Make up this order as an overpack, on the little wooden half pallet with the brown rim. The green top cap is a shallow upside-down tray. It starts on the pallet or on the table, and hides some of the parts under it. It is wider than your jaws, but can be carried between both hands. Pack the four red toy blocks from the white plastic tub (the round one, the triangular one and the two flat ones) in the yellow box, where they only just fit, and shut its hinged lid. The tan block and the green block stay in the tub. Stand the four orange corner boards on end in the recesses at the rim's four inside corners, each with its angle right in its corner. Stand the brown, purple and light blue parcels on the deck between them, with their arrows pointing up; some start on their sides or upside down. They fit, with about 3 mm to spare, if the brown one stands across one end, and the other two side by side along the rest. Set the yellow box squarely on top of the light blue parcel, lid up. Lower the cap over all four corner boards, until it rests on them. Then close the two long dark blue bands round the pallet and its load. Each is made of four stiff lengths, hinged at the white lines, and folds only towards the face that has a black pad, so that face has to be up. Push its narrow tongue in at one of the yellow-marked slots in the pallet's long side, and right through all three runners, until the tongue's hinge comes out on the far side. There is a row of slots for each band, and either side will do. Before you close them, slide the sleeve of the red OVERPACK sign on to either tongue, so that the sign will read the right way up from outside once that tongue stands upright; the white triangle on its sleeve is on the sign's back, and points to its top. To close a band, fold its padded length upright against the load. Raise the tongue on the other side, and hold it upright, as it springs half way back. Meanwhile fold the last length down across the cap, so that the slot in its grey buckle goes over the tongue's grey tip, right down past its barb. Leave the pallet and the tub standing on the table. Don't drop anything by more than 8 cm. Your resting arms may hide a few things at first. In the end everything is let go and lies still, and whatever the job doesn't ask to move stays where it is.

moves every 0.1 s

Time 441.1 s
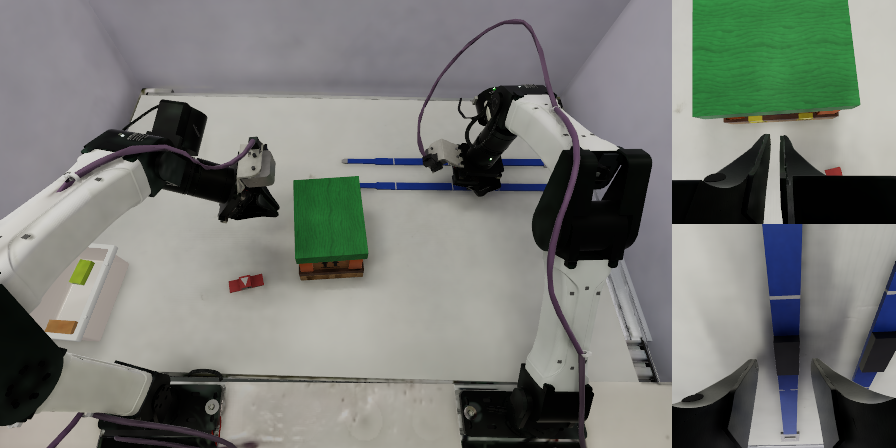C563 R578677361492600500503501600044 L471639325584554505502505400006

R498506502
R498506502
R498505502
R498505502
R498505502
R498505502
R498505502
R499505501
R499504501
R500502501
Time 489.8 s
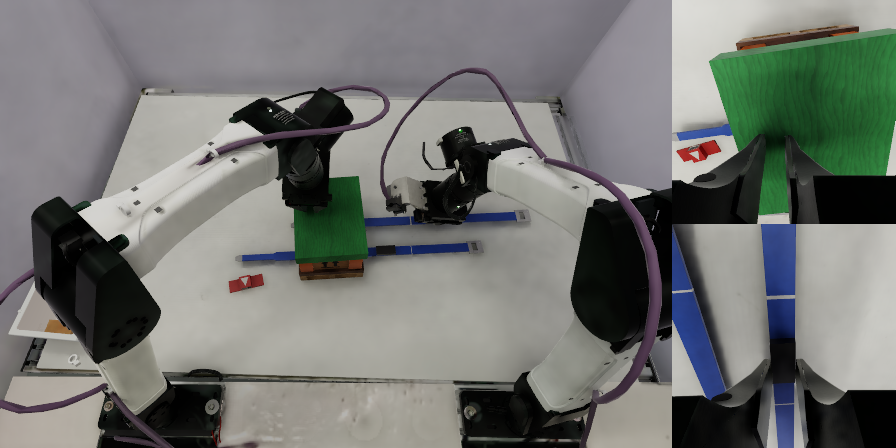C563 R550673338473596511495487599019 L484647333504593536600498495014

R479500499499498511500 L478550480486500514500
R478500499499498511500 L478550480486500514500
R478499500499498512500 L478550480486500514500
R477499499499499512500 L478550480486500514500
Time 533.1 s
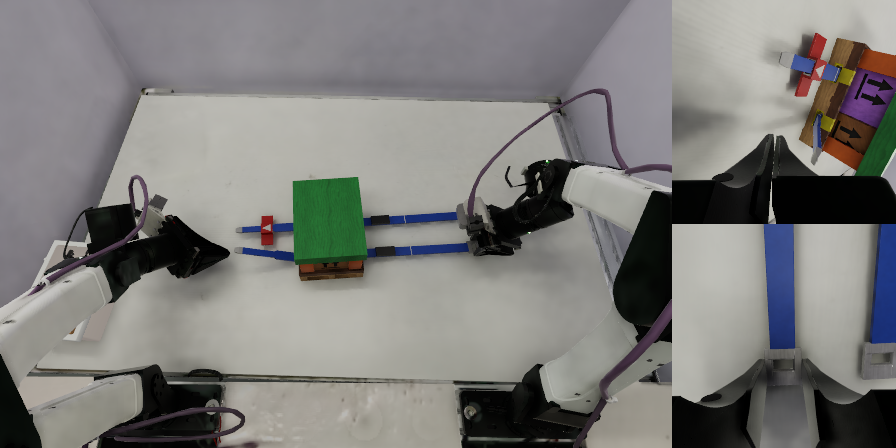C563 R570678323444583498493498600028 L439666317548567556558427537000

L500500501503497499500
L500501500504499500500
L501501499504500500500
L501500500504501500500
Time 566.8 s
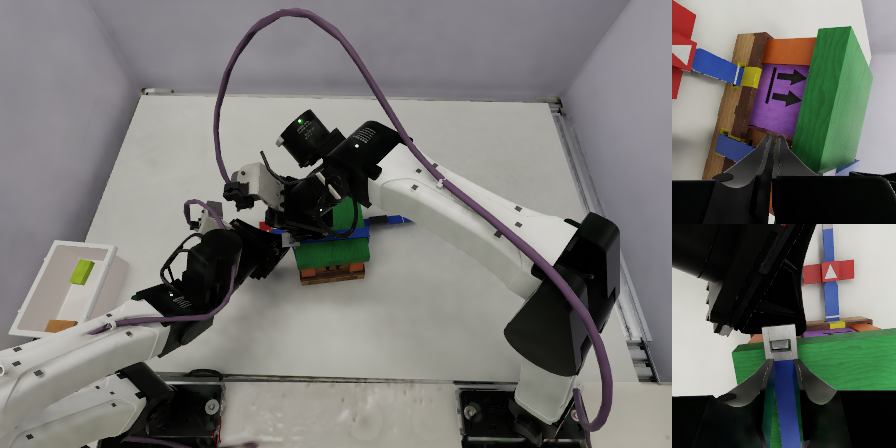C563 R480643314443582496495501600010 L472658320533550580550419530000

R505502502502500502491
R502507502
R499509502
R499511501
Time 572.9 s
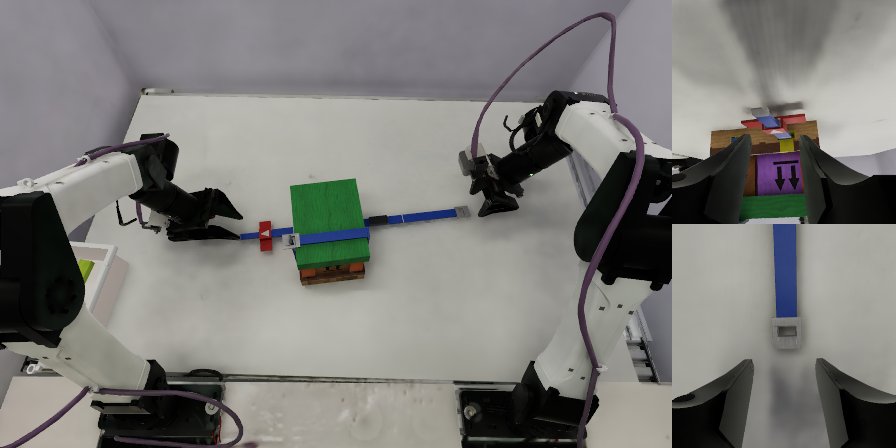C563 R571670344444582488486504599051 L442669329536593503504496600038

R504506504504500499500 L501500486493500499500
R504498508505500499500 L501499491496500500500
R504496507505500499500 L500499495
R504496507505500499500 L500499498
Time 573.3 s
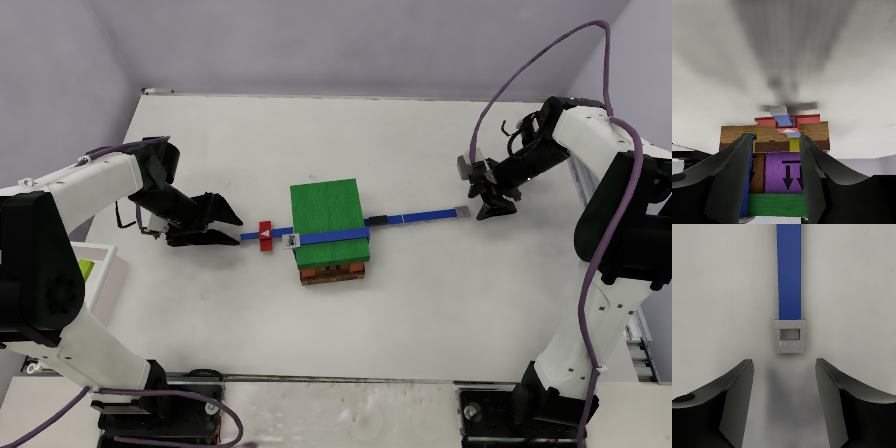C563 R571671343444582488485504599051 L443669326537593498504501600038

R504496506504501499500
R504496505504501499500
R502496503
R501496502 L499499502
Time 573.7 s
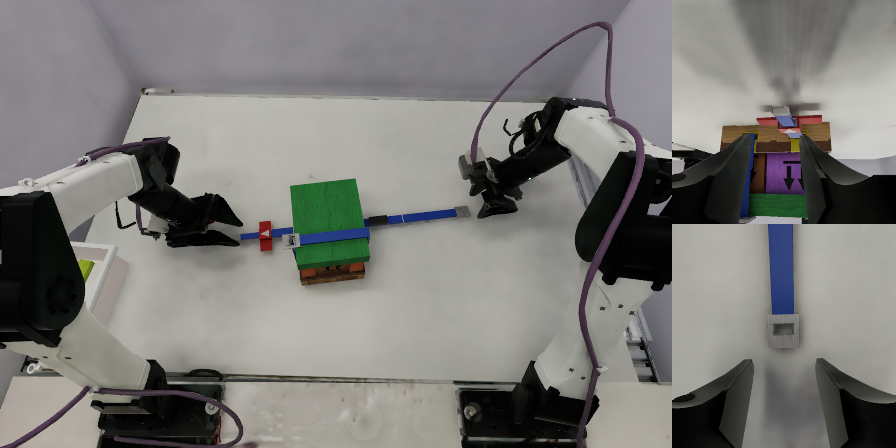C563 R572672345445583491486502599051 L443669326537593497503501600038

R500495500 L499499502
R500494500 L499499502
R499494500 L499499502
R500494500 L499499502
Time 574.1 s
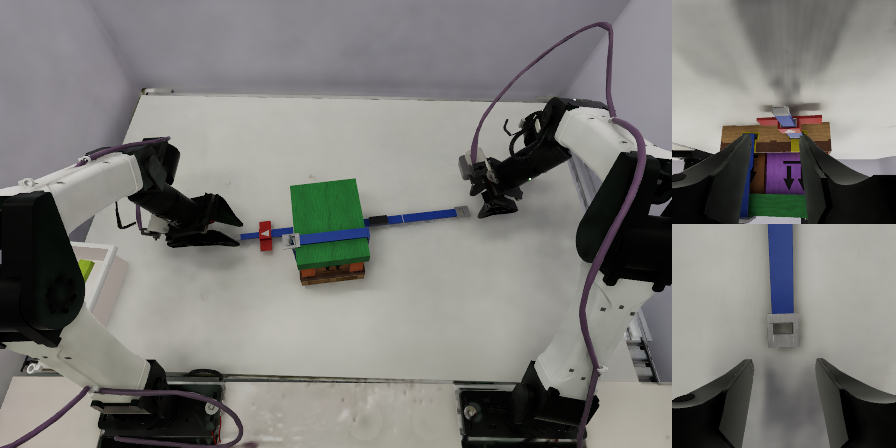C563 R573671345445583492486501599051 L443669326537593497503502600038

R499495500 L499499502
R499498500 L499499502
L499499502
L499499502
L499499502
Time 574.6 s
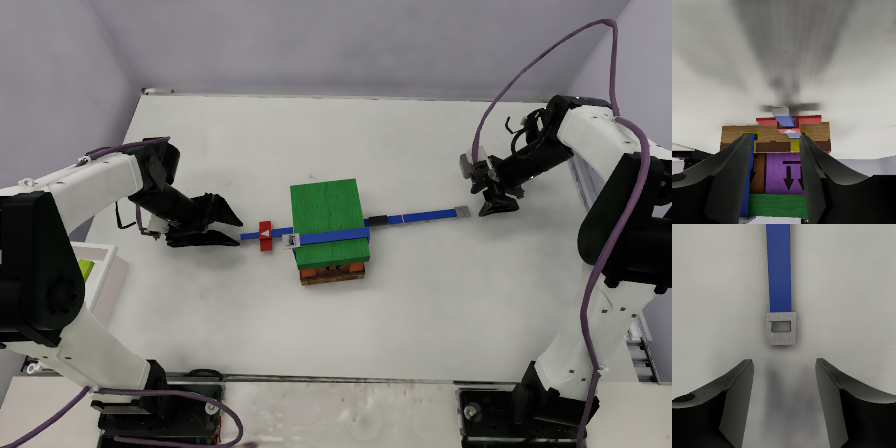C563 R573670345445583493486499599051 L443669326537593498503501600038

L499499501
hold
hold
R490507499
R480514499
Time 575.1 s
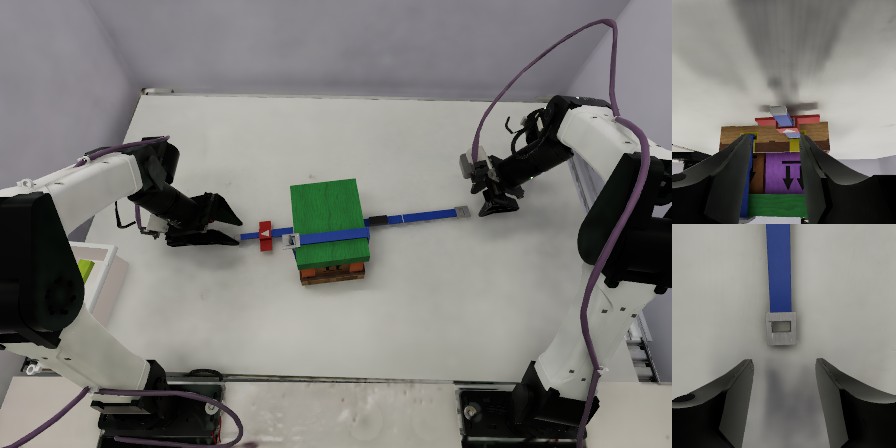C563 R572671345445583492486500599051 L442669326536593498503500600038

R480517498 L507508505
R482516499 L514517509502500500500
R490512502 L514523506500500499500
R496510502502501500500 L513527501
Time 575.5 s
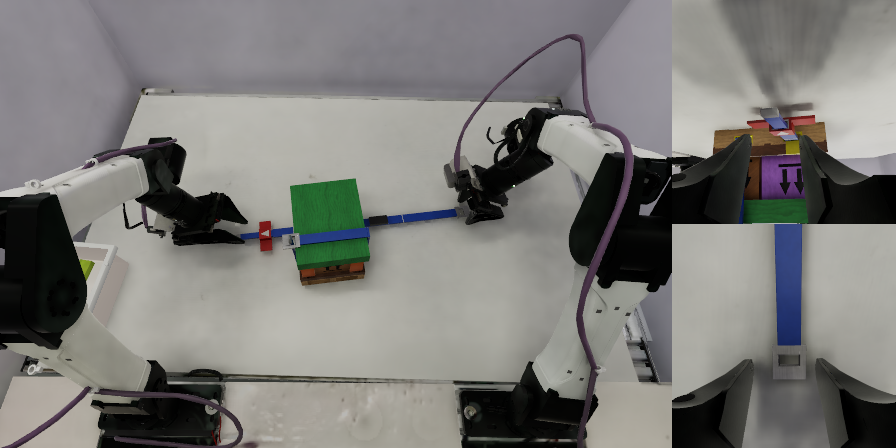C563 R567676343445583489485503599051 L445671328536593501504497600038

R499506503502501501494 L506523499496500499494
R499502504502500501494 L503517499496499499494
R499500504502500501487 L503511501497500499487
R499500503501500501487 L503509500497500499487
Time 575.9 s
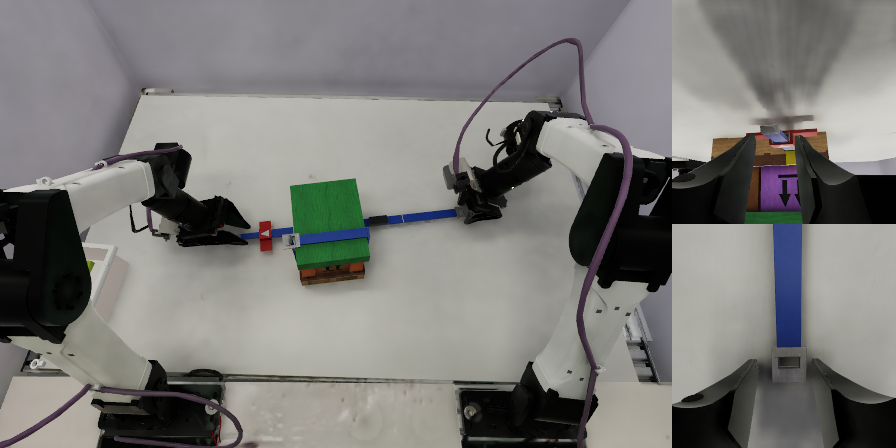C563 R567677343446583490485502599040 L446674328536593501503498600027

R499500503501500501487 L503509499497500499487
R499500503501500501487 L503509499497500499487
R499500503501500501489 L503508499497500499489
R499500503501500501493 L503504500498500499492
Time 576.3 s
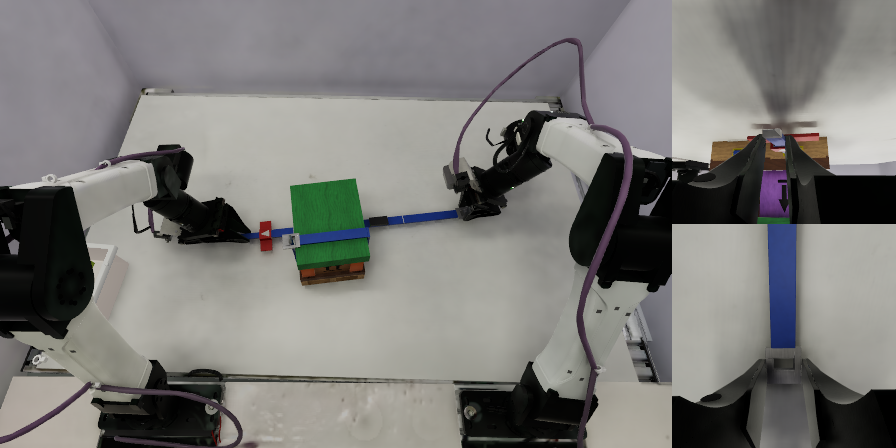C563 R567677343446583490485502599028 L446675327536593499503500600014

R499500503501500501495 L502503500499500499494
R499501503501500501495 L502503500499500499495
R499501503501500501495 L502503500499501499495
R499501503501500501505 L502503500499501499504
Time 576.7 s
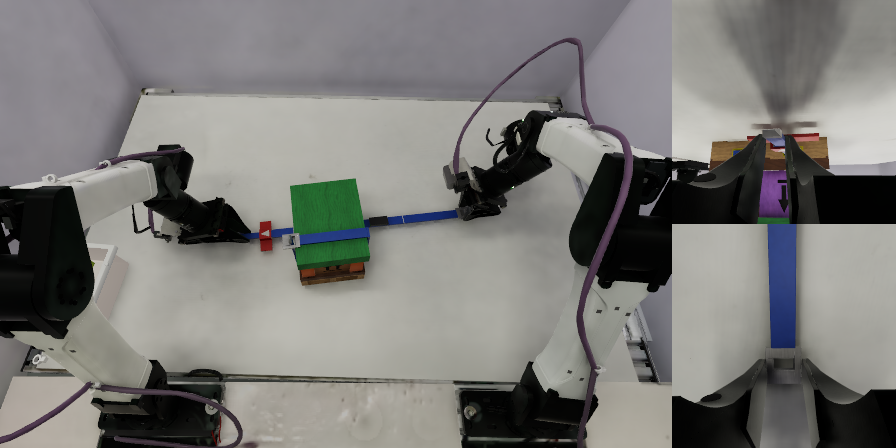C563 R567677343446583490485502599028 L446675327536593499503500600014

R499501502 L502502500
R499501502 L491490495495499518500
R499501502 L480478490490496536500
R499501502 L482467490489497546500
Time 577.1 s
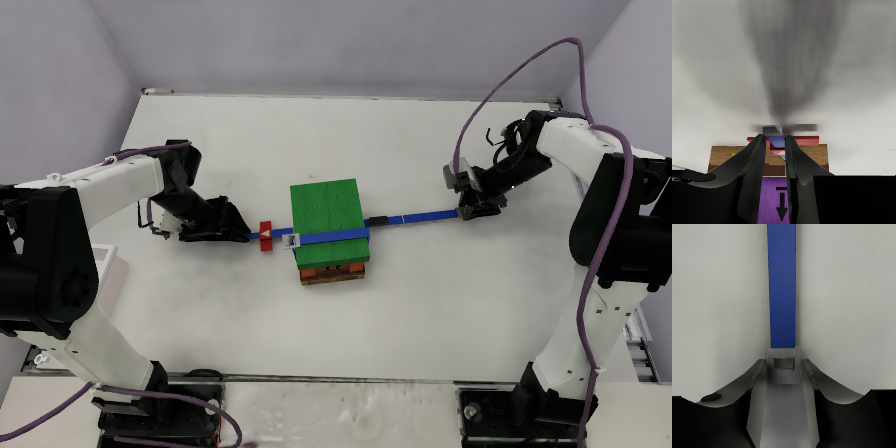C563 R567677344445583491485501599028 L446674327522597495502504600011

L484458490490498549500
L498460495494498537507
R500501497 L510467500496499527500
R500501497 L505483498496498517523
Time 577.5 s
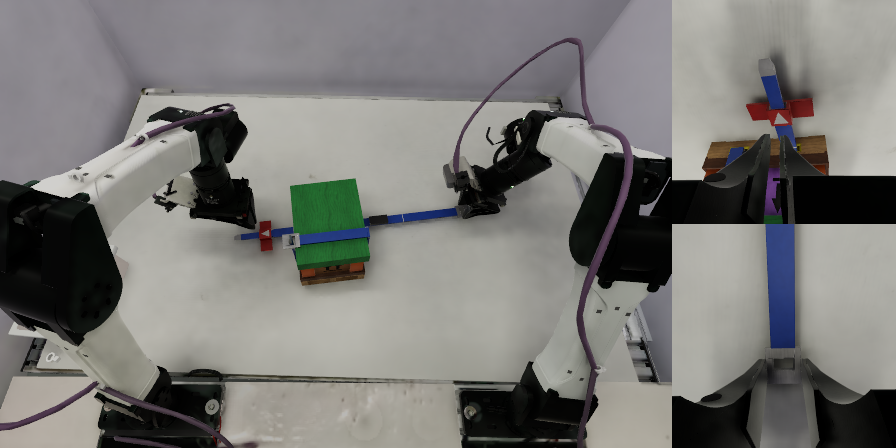C563 R567677344445583492485500599028 L452663329492600495504506600009

R500501497 L497493495496497511524
R500500497 L488495493497497508518
R500500497 L486493496498497506500
R500501497 L487493498499498505500
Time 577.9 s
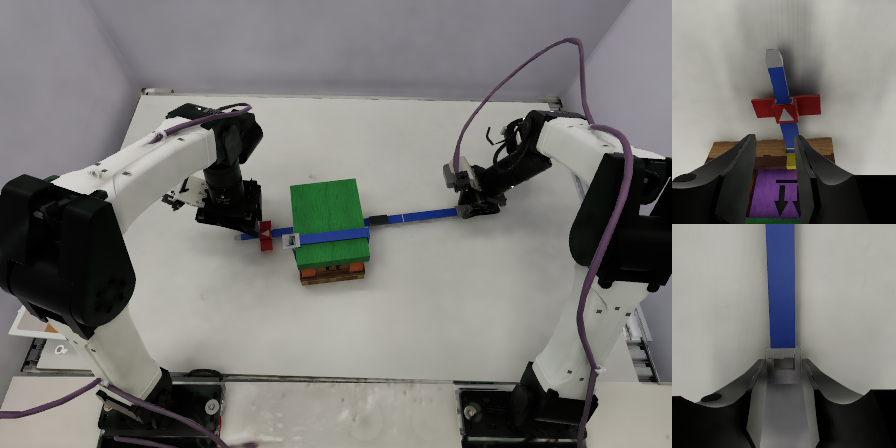C563 R567677344445583492485500599028 L453663328487599491503509600030

R500501497 L489493499500499504500
R500501497 L491493501500499503500
R500500498 L493493502
R500500498 L496494503
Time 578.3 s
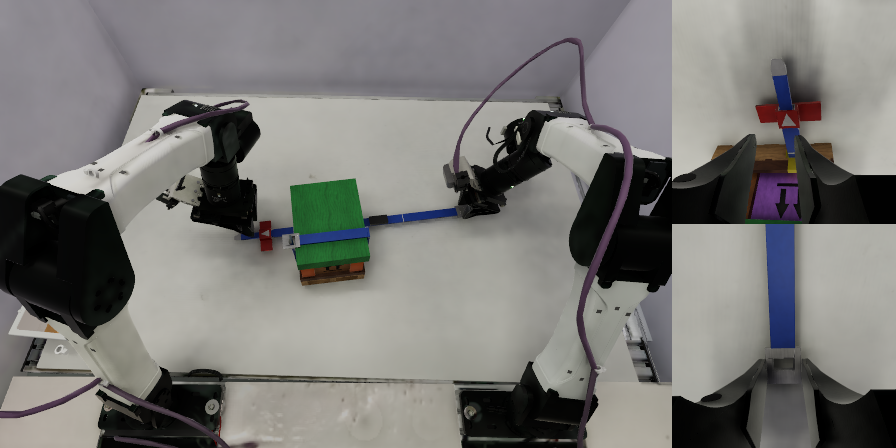C563 R567677344445583492485500599028 L450662327484598491501510600030

R500500498 L493499499501501500500
R500500498 L489502496500503500500
L478503502504505498500
L469503507508507497500
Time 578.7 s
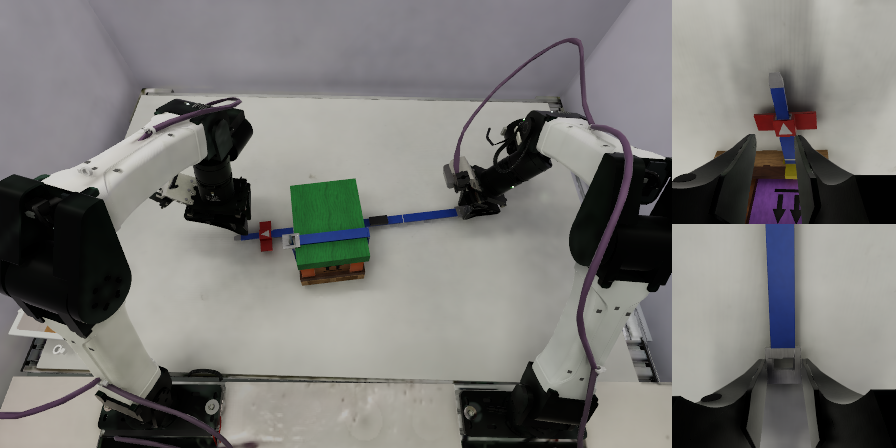C563 R567677344445583491485500599028 L446662328483598490500510599030

L476500513521514489500
L490495519534521481500
L504491519545529478494
L513486525552534477494
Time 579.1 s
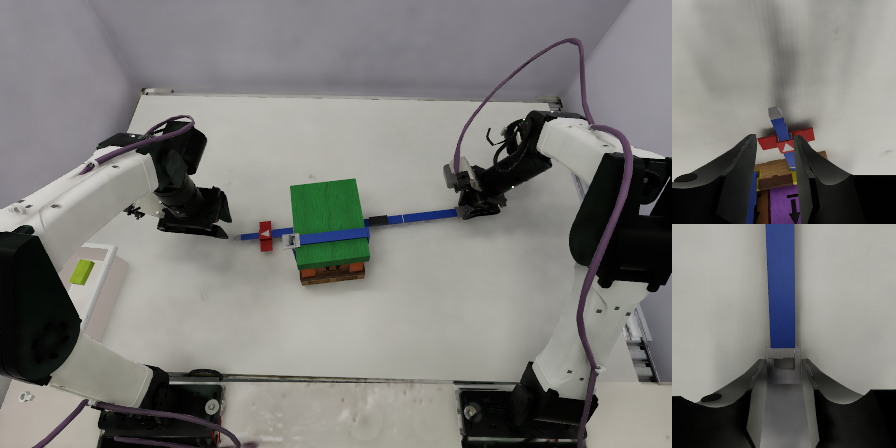C563 R567677344445583491485501599028 L437663327496599514512487598027

L516484528556537479487
L516483528558538480490
L515480524560538482488
L514475521563539483494
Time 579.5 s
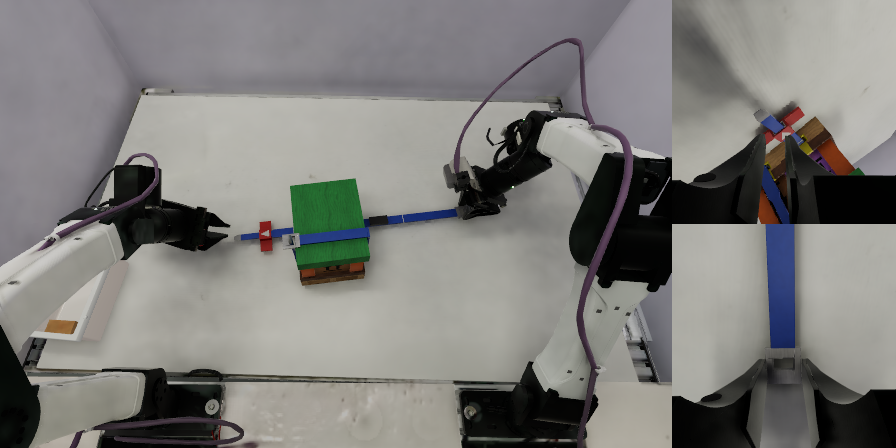C563 R567677344445583491485501599028 L437665328523584550527446580012

L513475516562537483493
L512475510560536483500
L508488510547528487494
L503502508534520491500
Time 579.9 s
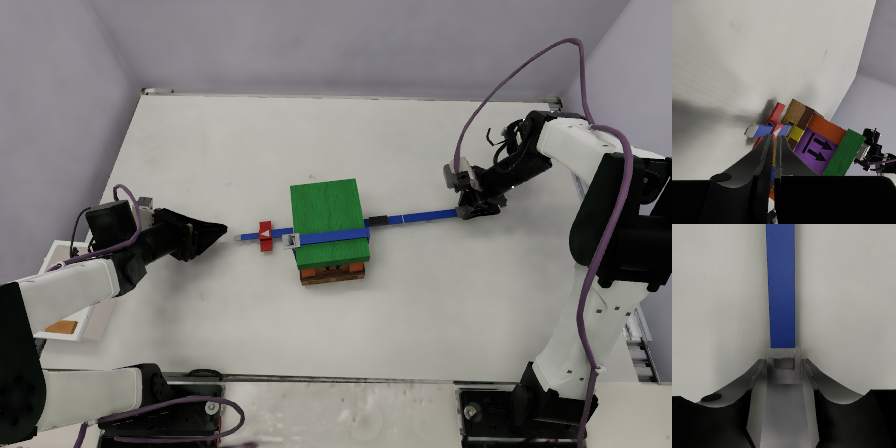C563 R567677344445583491485501599028 L435668330546556569526417550001

L505498506526515496500
L507487504522512499500
L510479502520511501500
L510481500516510501500
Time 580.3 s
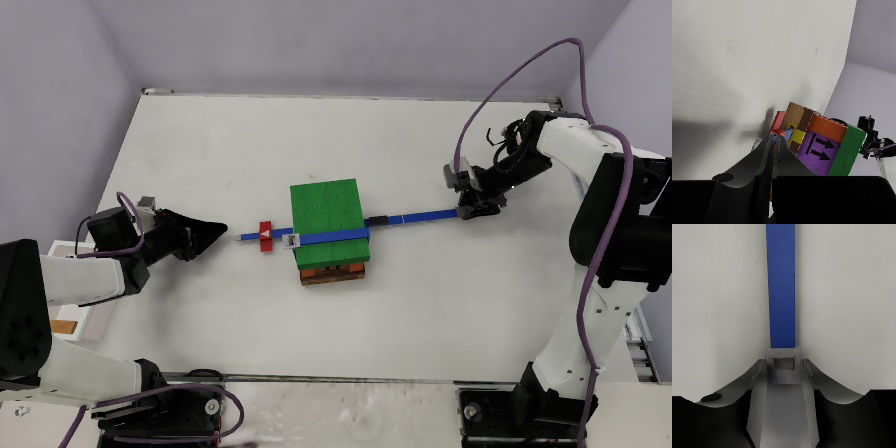C563 R567677344445583491485501599028 L435669333551547572525412540000

L509486497513508501500
L509488496511508501500
L508490496510507501500
L505491498508505501500
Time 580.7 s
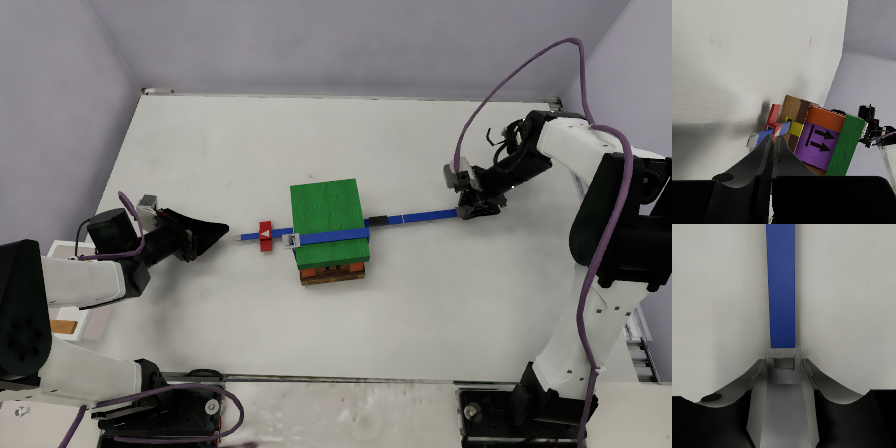C563 R567677344445583491485501599028 L436668331555543572526410534000

L503492501507503501500
L501494502504502500500
L500496502
hold
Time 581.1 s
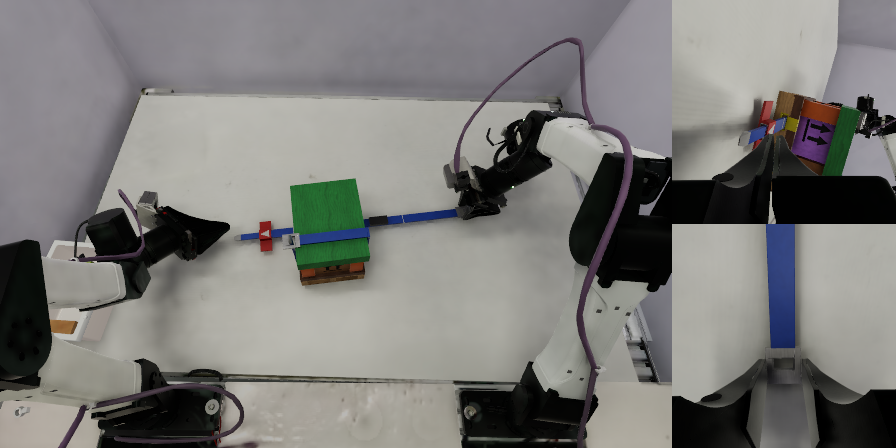C563 R567677344445583491485501599028 L437666332557539572527408528000

hold
hold
hold
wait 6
L499499502
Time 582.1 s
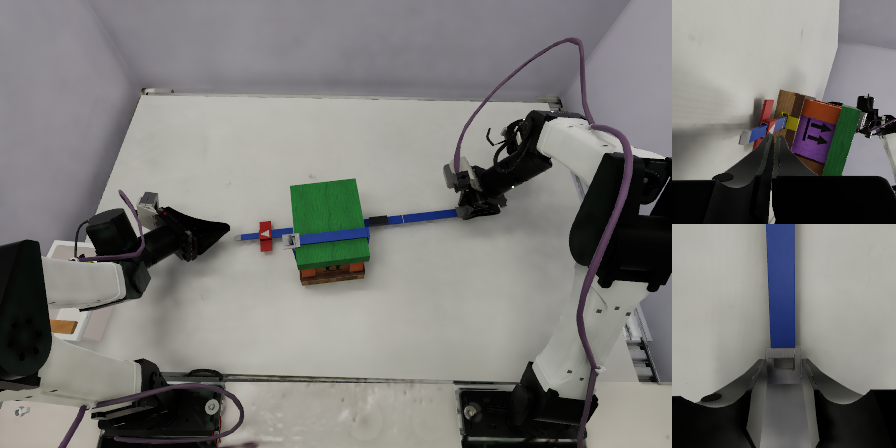C563 R567677344445583491485501599028 L437666331557540572527408529000

L499499502
L499499502
L499499502
L499499502
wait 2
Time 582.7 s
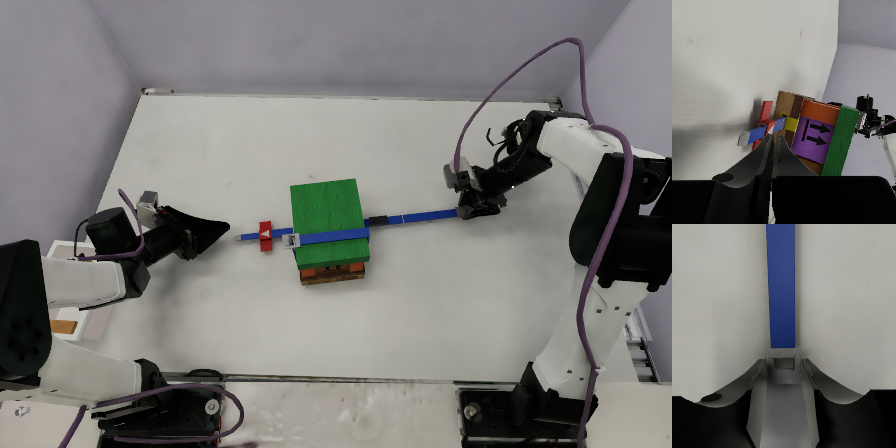C563 R567677344445583491485501599028 L437666332557539572527408529000

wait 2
L499508496479490501511
L499517491458482502511
L502513486446479503525
L507513478440480502516
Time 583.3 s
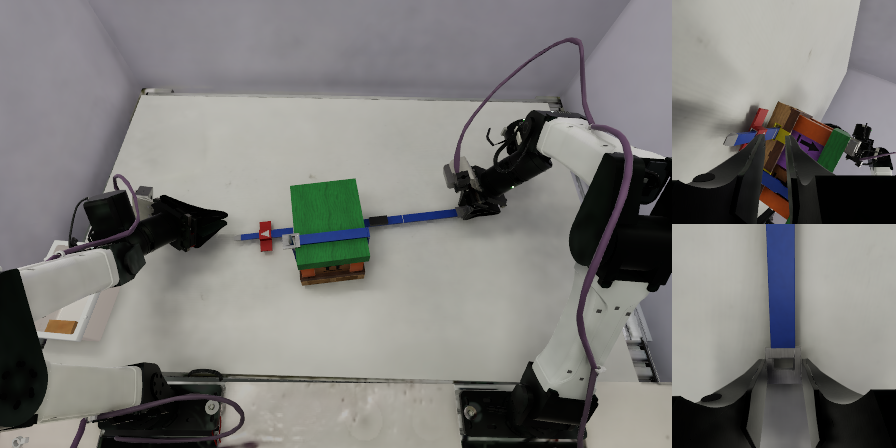C563 R567677344445583491485501599028 L436663335546558568525419553020

L510521468436481501523
L511526462434481500513
L516527462435483498509
L519526463436485496500
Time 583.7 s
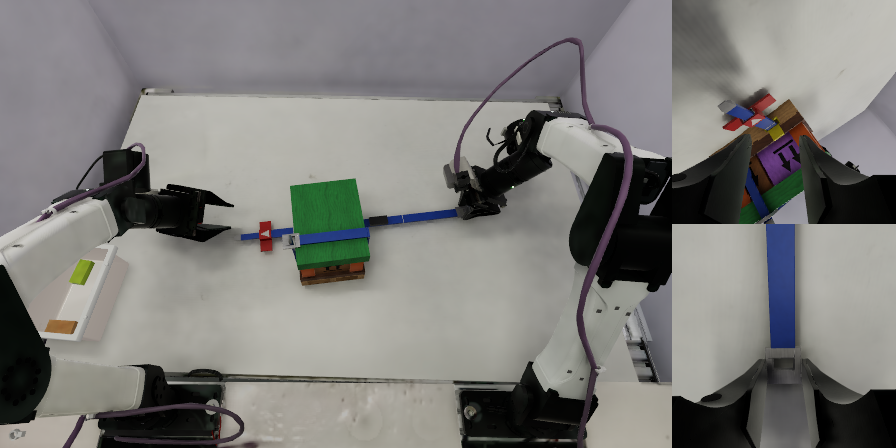C563 R567677344445583491485501599028 L440662333537585538514454588038

L518525468442486495500
L517522472449488496500
L514522478463492498500
L512523482474496500500
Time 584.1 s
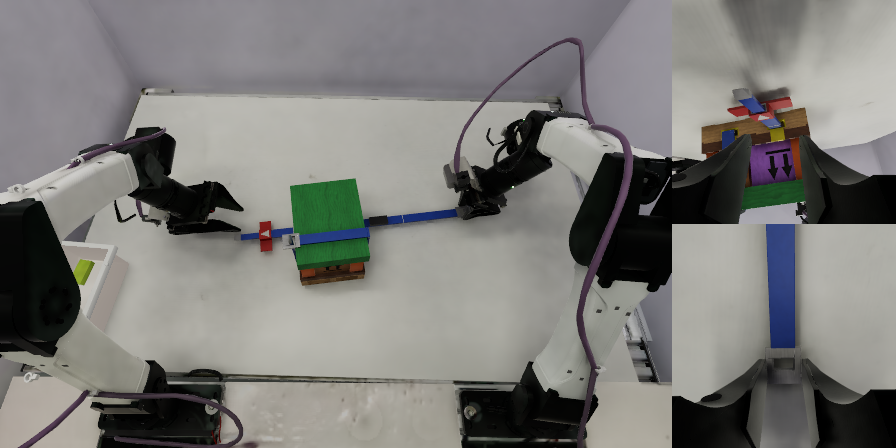C563 R567677344445583491485501599028 L444666332537592509504489599038

L511528482484499500500
L510532484490500501500
L508533485492501500500
L506535482492501500500
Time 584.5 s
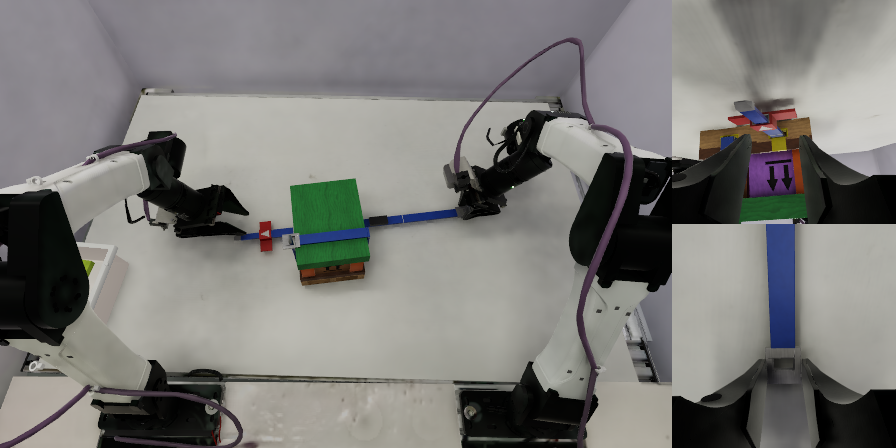C563 R567677344445583491485501599028 L445670332537593506503492600038

L505531481490501500500
L505525481491501500500
L505519482491501500500
L505517482491501500500
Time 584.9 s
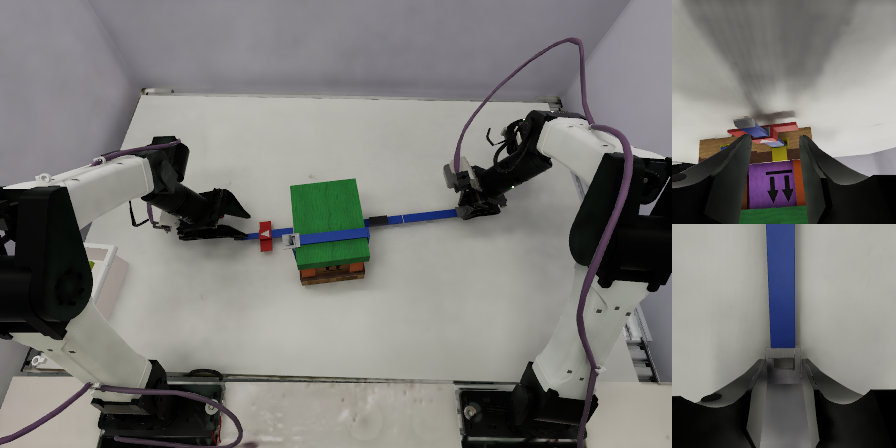C563 R567677344445583491485501599028 L445673332537593506503492600038

L505518480491501500500
L505518480491501500500
L504516481491500500500
L502510487494500500500
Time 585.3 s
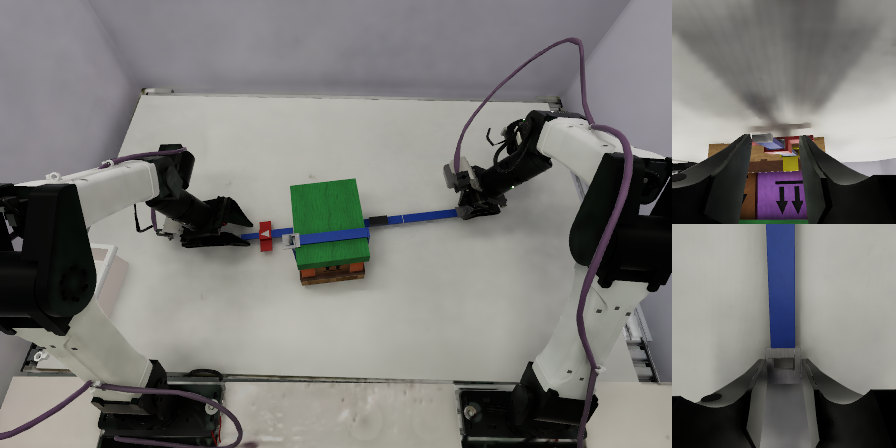C563 R567677344445583491485501599028 L446676328537593500504498600038

L501504494497500500500
L500500497
L500500497
L500500497
L500500498
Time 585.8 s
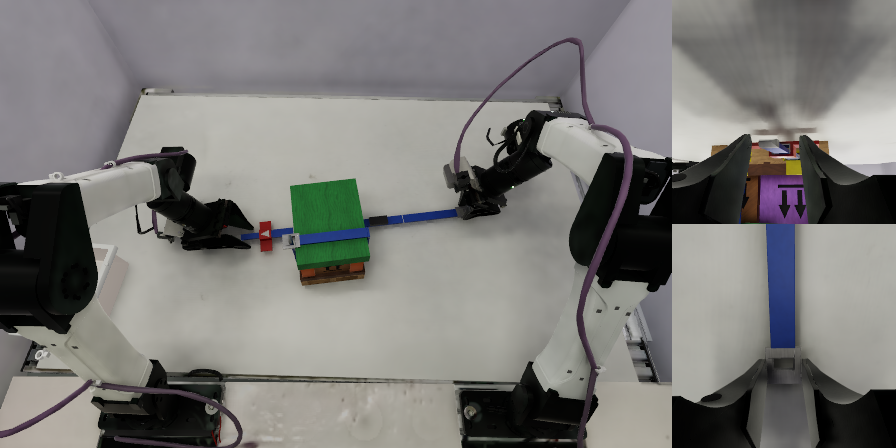C563 R567677344445583491485501599028 L446677328537593499504500600038

hold
hold
hold
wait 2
L500501500500500500492
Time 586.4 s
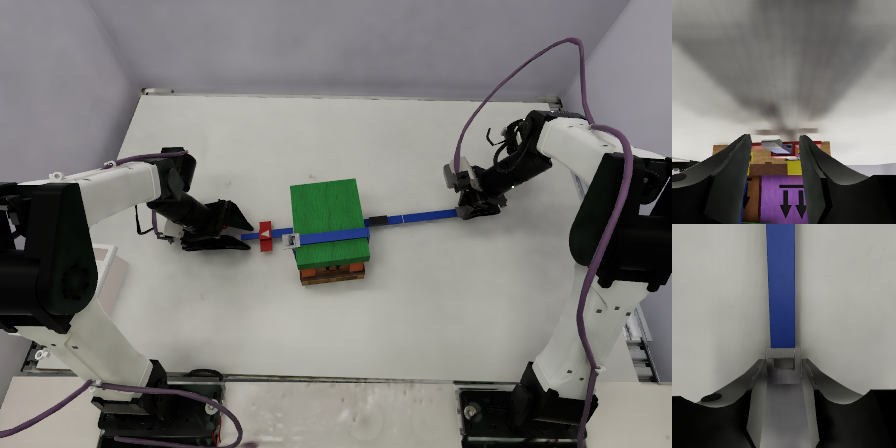C563 R567677344445583491485501599028 L446677327537593498504500600037

L500502501500500500492
L500502500500500500484
L500502500500500500484
L500502500500500500484
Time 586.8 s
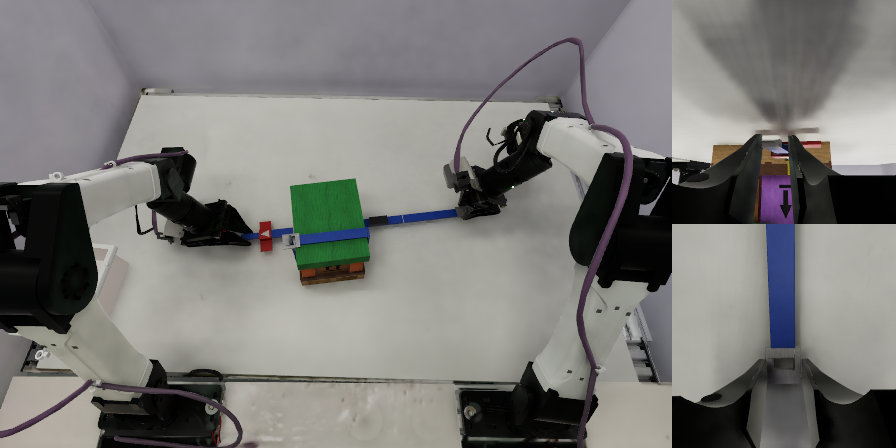C563 R567677344445583491485501599028 L446677327537593498504501600018

L500502501500500500488
L500502501500500500490
L500502500500501500491
L500502500501501500493
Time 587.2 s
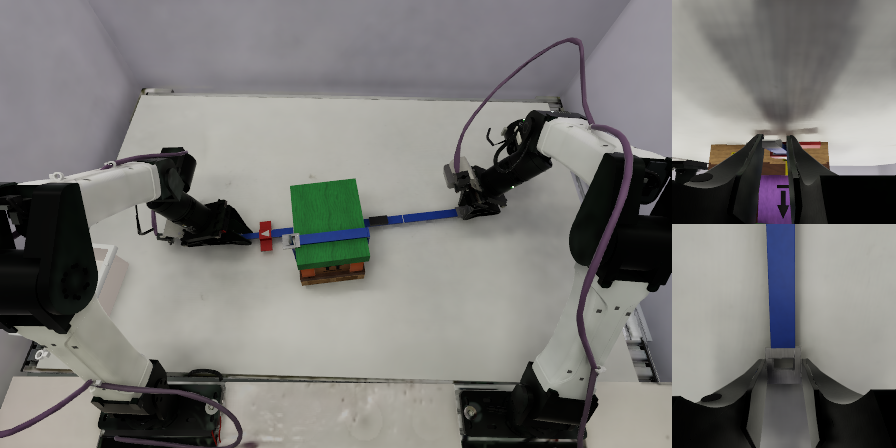C563 R567677344445583491485501599028 L446677327537593498502501600016

L500502500501502500493
hold
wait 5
L496488495496499513490
L493474491491497525490
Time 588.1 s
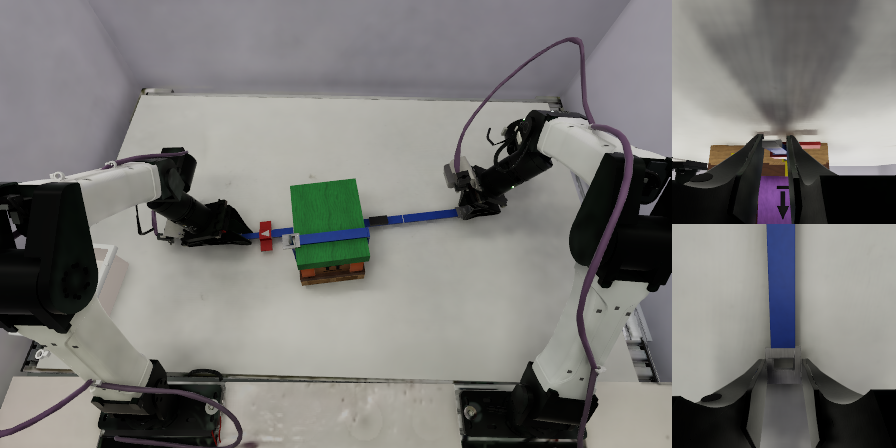C563 R567676344445583491485501599028 L446677327535594497502502600016

L494464490490497534490
L495456489490497539490
L496455487491497539490
L497456485491497538490
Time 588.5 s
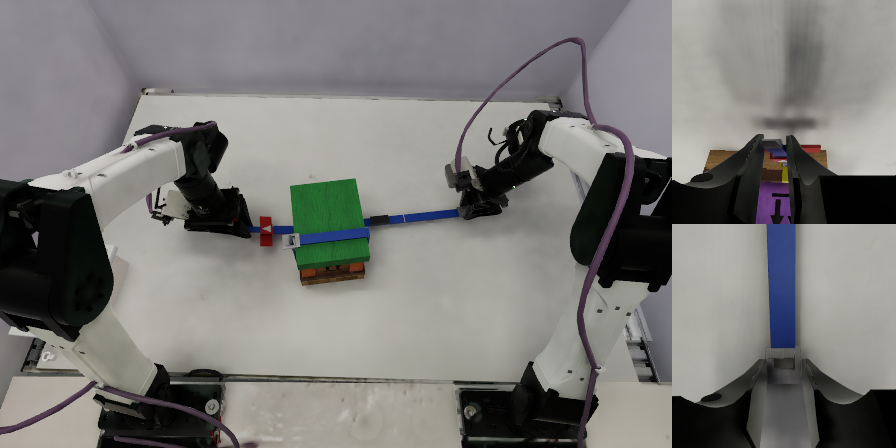C563 R567677344445583491486501599028 L448668328501600492501508600016

L506464492494499532490
L513471498496500526490
L510479498498500516490
R498500500 L507485497499500509490
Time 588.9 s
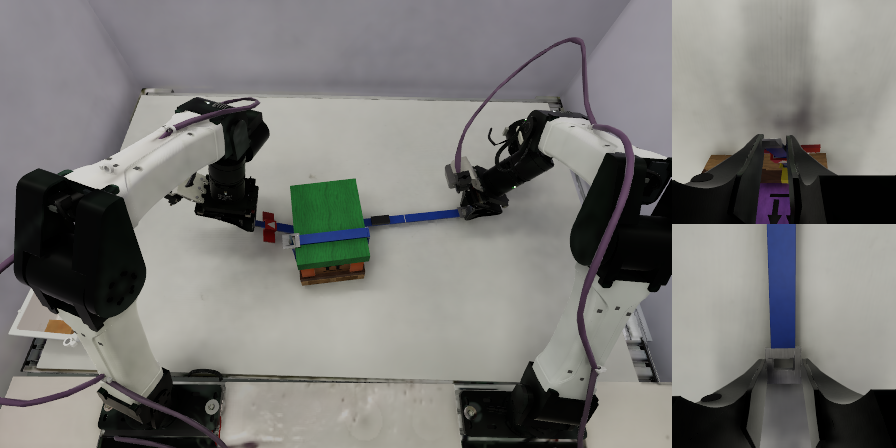C563 R568677343446583491486502599028 L450662329475596491500510600016

R497500501 L505489496
R498500501 L505491496
R498500500 L505491496
R498500500 L505491496
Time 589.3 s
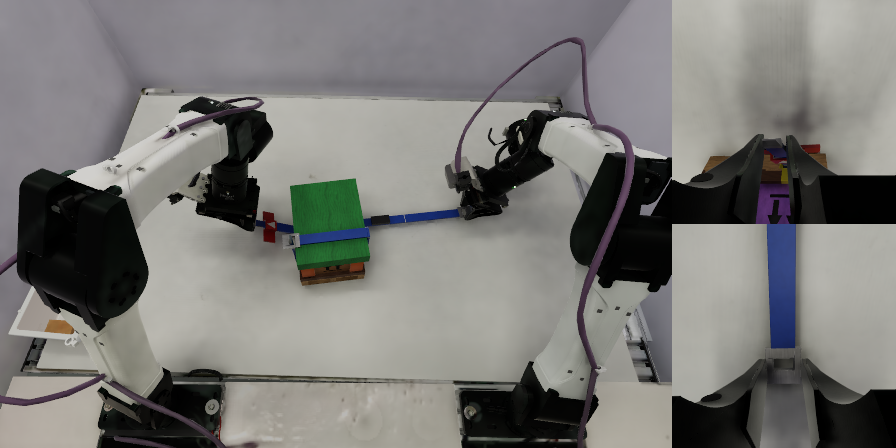C563 R568677344446583491486501599028 L450662329473596491499509600016

R498500500 L505491496
R498500499 L504492497
R498500499 L503494497
R498500499 L503495498
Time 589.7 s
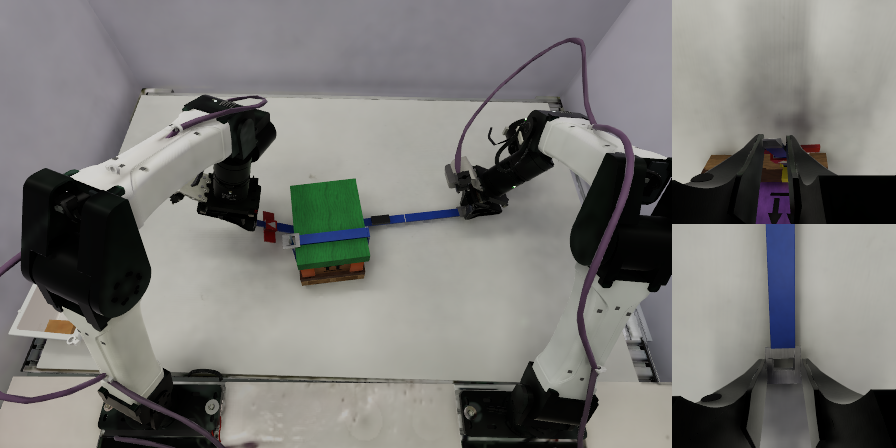C563 R568677344446584492486501599028 L451661328471595490498510600016

R498500499 L502495498
R498500499 L502495498
R498500499 L502496498
R498500499 L502496498
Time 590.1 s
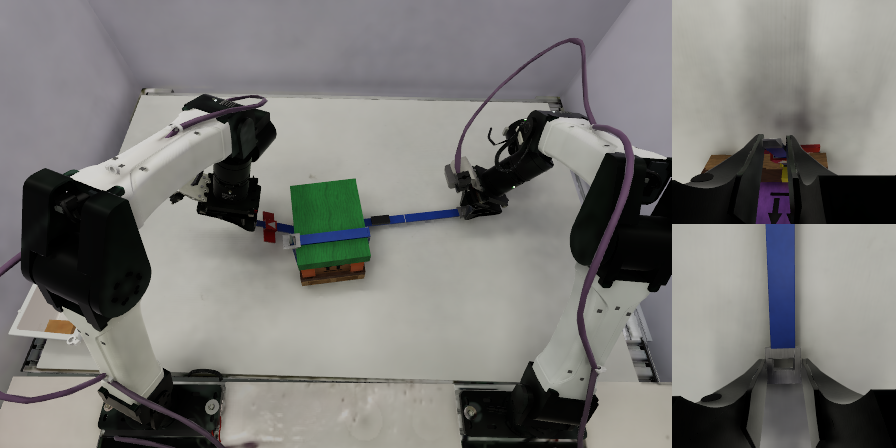C563 R568677344446583491486501599028 L451661328471595490498510599016

L502496499
L503496499
L502497499
L502497499
L502497500
L502497500
L502498500
L502498500
L502498500
